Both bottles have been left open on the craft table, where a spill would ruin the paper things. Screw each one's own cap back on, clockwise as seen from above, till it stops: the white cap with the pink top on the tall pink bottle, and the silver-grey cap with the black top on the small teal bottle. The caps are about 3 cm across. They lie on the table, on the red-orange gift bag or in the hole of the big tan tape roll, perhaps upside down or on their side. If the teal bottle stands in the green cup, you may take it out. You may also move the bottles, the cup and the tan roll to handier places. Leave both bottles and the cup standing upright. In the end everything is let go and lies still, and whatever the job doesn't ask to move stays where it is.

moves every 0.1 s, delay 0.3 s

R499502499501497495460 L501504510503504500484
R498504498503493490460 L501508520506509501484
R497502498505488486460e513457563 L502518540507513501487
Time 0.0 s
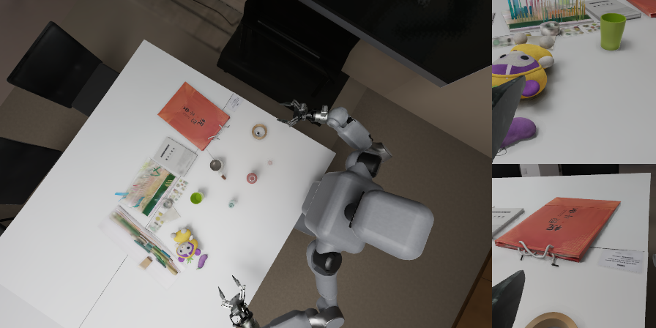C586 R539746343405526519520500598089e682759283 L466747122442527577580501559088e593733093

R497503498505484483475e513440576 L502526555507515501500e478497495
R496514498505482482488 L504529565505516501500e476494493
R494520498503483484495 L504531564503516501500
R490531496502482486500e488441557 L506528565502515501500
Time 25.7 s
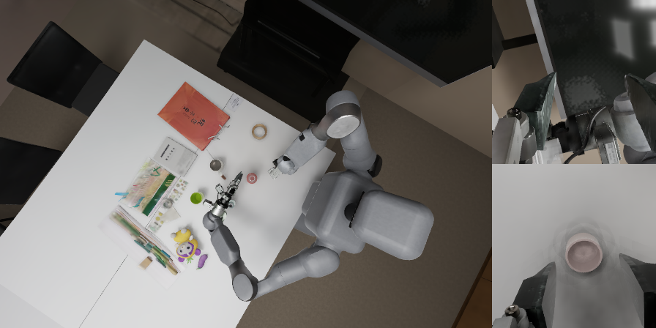C586 R546794271502600502434500575047e570638305 L491739260554485583511404475049e497707134

R500509499
R501504500e498506505
Re500504505
hold
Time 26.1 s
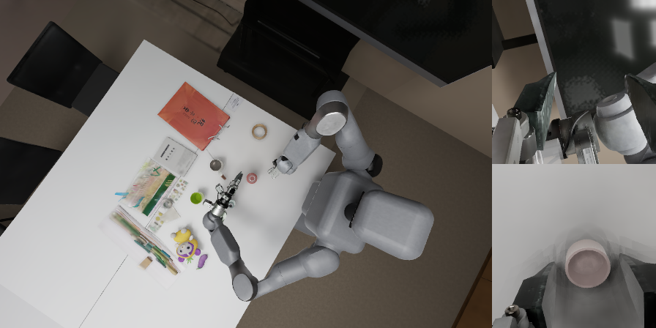C586 R547800271503600502435501576047e566644308 L491739260554485583511404475049e497707134

hold
hold
hold
R499500499500500500492
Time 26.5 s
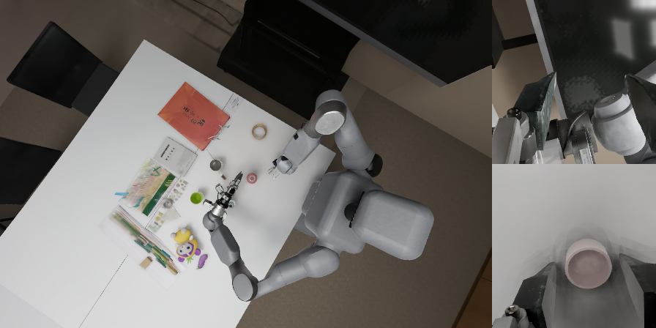C586 R547801271503600502435501576047e565646309 L491739260554485583511404475049e497707134

R498500498500500500492
R498500499500500500484
R500500499500500500484 Le498494502
R501500500500500500484 Le498494502
R501500500500500500484
R501488499500500500484
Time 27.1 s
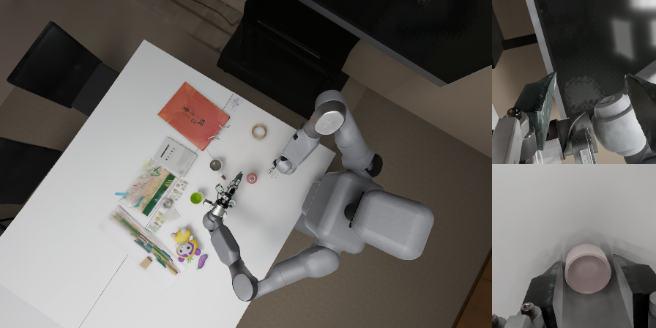C586 R546801271502600502434500576035e565646309 L491739260554485583511404475049e497707135

R501476499500500500492
R492468498492499510492
R485467498485499520492 Le496487506
R479466499481500524490 L500499501499500499500e496484507
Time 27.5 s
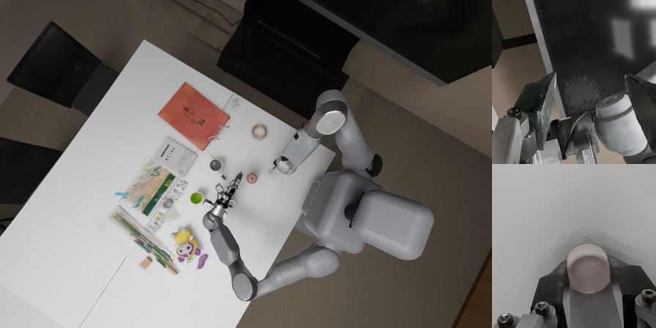C586 R547798270503600502434501575029e568644311 L491738260554485583511404475049e496706135

R471466497480500524490 L501501501
R458463498480501525490
R451460500480501525490
R450456502480500525490 L500500500499500499500e497486506
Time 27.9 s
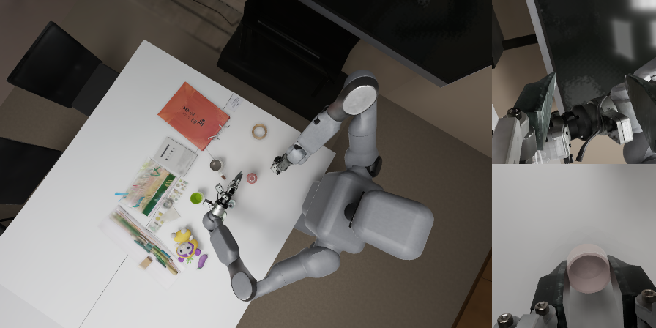C586 R538785269475595481432497573029e590641325 L490739260554485583510404476049e496703137

R449453506480500525490e544538532 Le496484507
R455448508480500525490e543543529
R459444510480499525490 L500500500499500499500
R470443508480499525490
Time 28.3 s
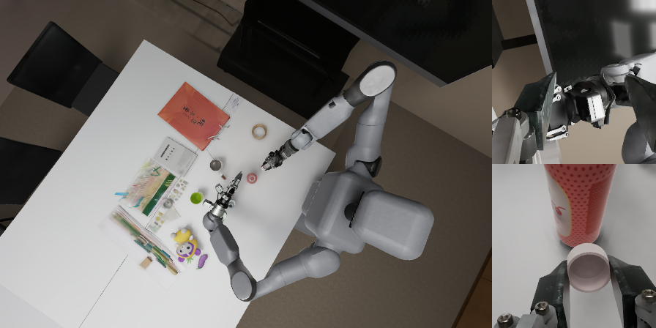C586 R518768267445571456432492573029e611650340 L490739260554485583510403477049e495701137

R477445507480499525490 L499500500499500498500
R484466499484498519490 L500500500e497487506
R485486494488498513490e483531509 Le497486507
R492499493494499506490e488521506
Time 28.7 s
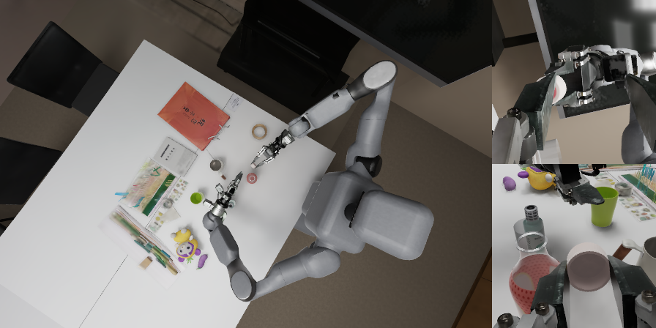C586 R504744269427532440434487574029e623665348 L491739260554486583509403477049e495699138

R497502498
hold
hold
hold
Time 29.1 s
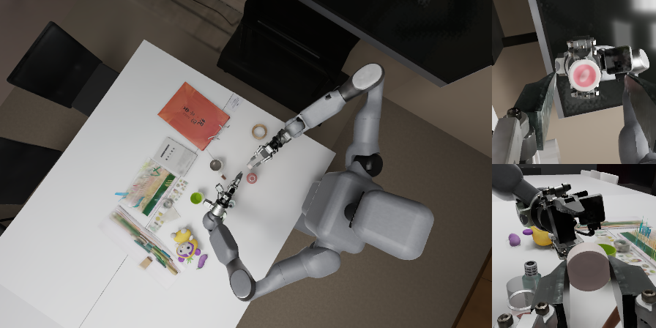C586 R499738267425511435434487574029e620675351 L491739260554486583508403478049e494697140

hold
hold
hold
hold
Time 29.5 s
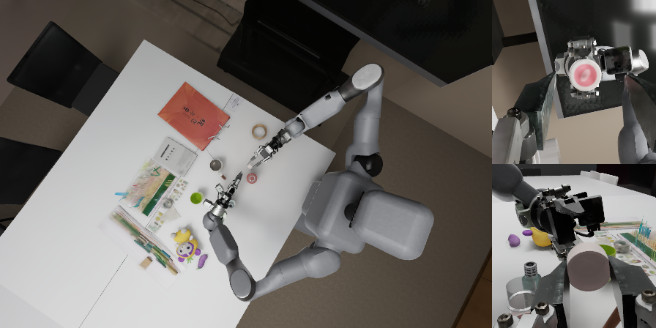C586 R499738267425511435434487574029e620675351 L491739260554486583508403478049e494696140

L510500507
L520500513
L525499517
L522497519
L516497516
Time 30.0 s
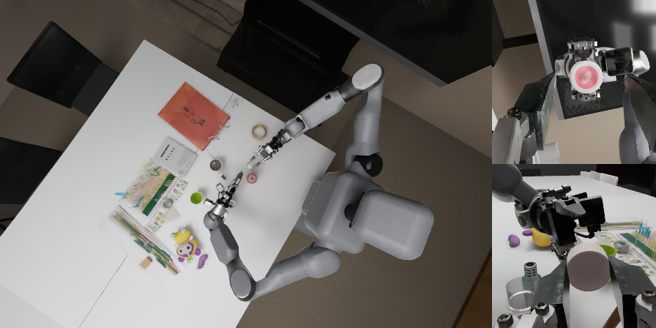C586 R499738267425511435434487574029e620675351 L493739262553486583508403478049e494696141

L512497513
L505498507e498492506
L502499503e499492504
hold
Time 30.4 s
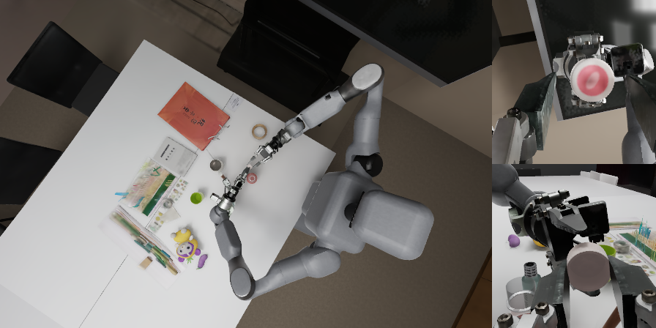C586 R499738267425511435434487574029e620675351 L500738269554485583508403478049e493696142

hold
hold
L499500499499499500492
L499500499499499500492
